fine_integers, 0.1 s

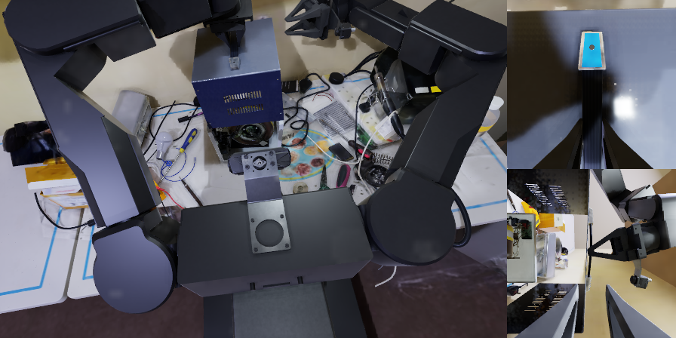R 605 -118 326, -33 94 0, 0 1 100, 29. L 571 20 328, 23 -2 -97, -5 -100 1, 18. Base. Camera -26 1 697, 54 2 -84, -10 -99 -9
60500,-11794,32561,3468,-20394,-20299,2857,57066,2047,32802,31046,-799,3587,1840,0,0,0

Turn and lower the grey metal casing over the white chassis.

60491,-11808,32470,3442,-20395,-20262,2994,57038,2106,32735,31071,-691,3691,0,0,0,3
